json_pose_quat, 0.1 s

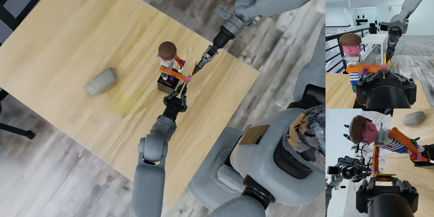R 378 -135 320, 14 88 -45, 14 -47 -87, 43. L 382 -67 329, 17 -95 -28, -99 -17 -3, 7. Camera 251 250 1356, 14 -18 -97, -82 -57 -1
{"right": {"position": [0.378, -0.135, 0.320], "rotation": [0.513, -0.853, -0.025, -0.097], "gripper": 0.043}, "left": {"position": [0.382, -0.067, 0.329], "rotation": [0.379, 0.606, -0.521, 0.467], "gripper": 0.007}}

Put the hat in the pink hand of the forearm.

{"right": {"position": [0.377, -0.134, 0.321], "rotation": [0.514, -0.852, -0.026, -0.096], "gripper": 0.000}, "left": {"gripper": 0.006}}
